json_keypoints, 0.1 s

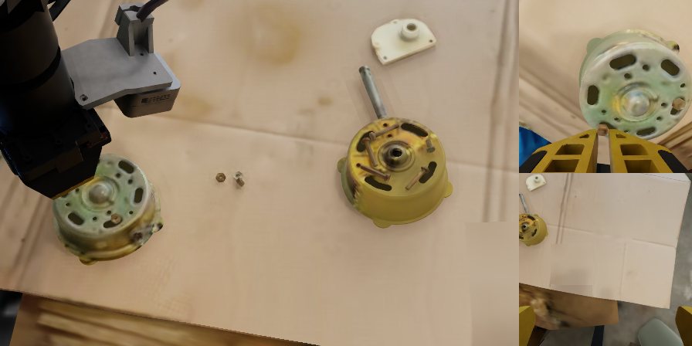R 278 -273 310, 46 1 -89, 0 -100 -1, 94. L 384 191 56, -2 1 -100, -83 -56 1, 6. Camera -5 -12 705, 51 7 -86, 4 -100 -6
{"right": {"points": [223.0, -274.4, 416.1, 277.9, -216.0, 310.1, 278.3, -330.0, 308.9]}, "left": {"points": [386.4, 190.1, 176.1, 373.2, 184.3, 56.3, 394.4, 198.6, 56.0]}}

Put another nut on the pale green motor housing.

{"right": {"points": [223.0, -274.4, 416.2, 277.9, -216.0, 310.3, 278.4, -330.0, 309.0]}, "left": {"points": [383.6, 188.3, 169.6, 371.4, 183.7, 49.8, 388.6, 195.3, 49.4]}}
